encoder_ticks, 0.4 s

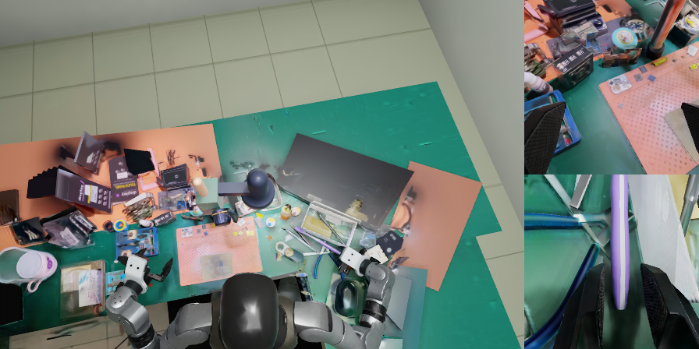R joints 19 -47 -25 7 10 -12 70, 175 -279 18, 48 54 -69, 83 -53 16, 24. L joints 21 39 72 -46 -20 72 -79, 164 279 151, 76 -32 -57, -35 -93 7, 82. Camera 78 -13 1127, 32 -2 -95, -2 -100 1
2269,1518,1768,2132,2164,1908,2848,24,2291,2486,2866,1521,1816,2864,1146,82

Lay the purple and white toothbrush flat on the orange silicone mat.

2267,1523,1777,2128,2156,1909,2840,0,2291,2486,2866,1521,1816,2864,1146,82
